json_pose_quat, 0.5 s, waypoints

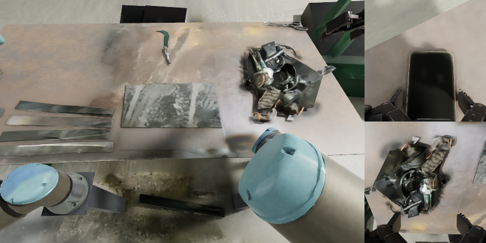R 370 -497 416, 48 0 -88, -1 100 -1, 87. L 686 1106 6, 15 26 -95, 87 -50 0, 87. Camera -114 0 749, 50 -2 -87, -3 -100 1
{"right": {"position": [0.370, -0.497, 0.416], "rotation": [0.247, -0.006, 0.969, -0.004], "gripper": 0.087}, "left": {"position": [0.686, 1.106, 0.006], "rotation": [0.078, -0.855, -0.495, -0.132], "gripper": 0.087}}

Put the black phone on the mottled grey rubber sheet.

{"left": {"position": [0.686, 1.105, 0.010], "rotation": [0.079, -0.855, -0.495, -0.136], "gripper": 0.065}}
